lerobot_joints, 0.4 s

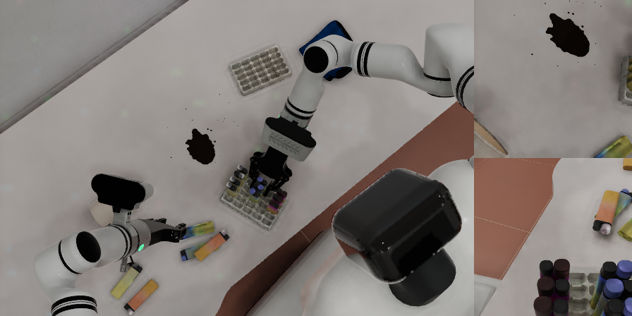R joints 38 106 -125 -47 95 64 -102, 261 -35 20, -16 63 -76, 97 25 0, 26. L joints -39 -81 133 68 -96 -61 39, 320 160 86, -3 -41 -91, -85 -47 24, 36. Camera 117 178 1203, 18 -18 -97, -70 -71 0
{"right_j1.pos": 38.3, "right_j2.pos": 106.4, "right_j3.pos": -125.3, "right_j4.pos": -46.6, "right_j5.pos": 94.9, "right_j6.pos": 64.3, "right_j7.pos": -101.8, "right_grip.pos": 42, "left_j1.pos": -39.5, "left_j2.pos": -81.5, "left_j3.pos": 132.7, "left_j4.pos": 68.2, "left_j5.pos": -96.1, "left_j6.pos": -60.7, "left_j7.pos": 39.3, "left_grip.pos": 57}

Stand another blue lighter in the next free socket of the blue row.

{"right_j1.pos": 38.3, "right_j2.pos": 106.4, "right_j3.pos": -125.3, "right_j4.pos": -46.6, "right_j5.pos": 94.9, "right_j6.pos": 64.3, "right_j7.pos": -101.8, "right_grip.pos": 43, "left_j1.pos": -47.2, "left_j2.pos": -84.6, "left_j3.pos": 135.2, "left_j4.pos": 60.4, "left_j5.pos": -93.7, "left_j6.pos": -66.8, "left_j7.pos": 72.5, "left_grip.pos": 58}
